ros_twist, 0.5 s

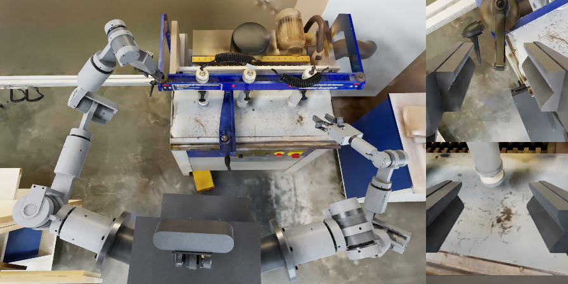R 511 -512 186, 72 30 -63, 26 -95 -16, 51. L 577 235 346, 19 -7 -98, -38 -92 -1, 39. Camera 11 -28 1279, 31 0 -95, 5 -100 2

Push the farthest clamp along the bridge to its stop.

right_twist: {linear: {x: -0.007, y: 0.000, z: 0.035}, angular: {x: 0.00, y: 0.00, z: 0.00}}
right_gripper: {position: 0.069}
left_twist: {linear: {x: 0.005, y: -0.003, z: 0.050}, angular: {x: -0.01, y: -0.01, z: 0.00}}
left_gripper: {position: 0.052}
